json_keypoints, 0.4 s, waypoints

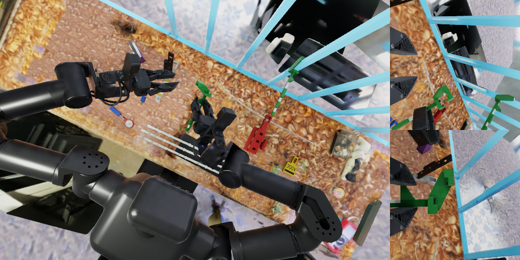R 393 65 223, 55 50 -67, 25 -86 -44, 34. L 408 197 244, 59 -60 -55, -58 -78 23, 34. Camera 295 32 996, -1 -1 -100, 52 -86 0
{"right": {"points": [326.5, 4.1, 303.1, 385.8, 87.7, 235.1, 399.2, 41.3, 211.2]}, "left": {"points": [337.6, 268.0, 309.6, 392.8, 175.5, 250.3, 424.0, 217.7, 238.0]}}

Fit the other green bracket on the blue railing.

{"right": {"points": [351.7, 11.7, 304.9, 425.4, 82.8, 241.6, 427.1, 67.2, 229.2]}, "left": {"points": [320.3, 257.4, 292.4, 383.6, 159.1, 254.2, 411.7, 200.1, 233.4]}}
